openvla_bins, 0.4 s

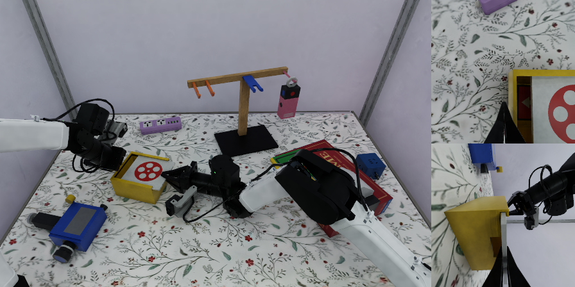R -144 92 788, -96 -17 22, -1 -77 -64, 5. L -291 64 823, 15 35 93, 96 16 -22, 0. Camera 647, -1 -76 -65

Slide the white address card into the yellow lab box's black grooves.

120 127 130 128 128 128 0 128 128 128 128 128 128 0
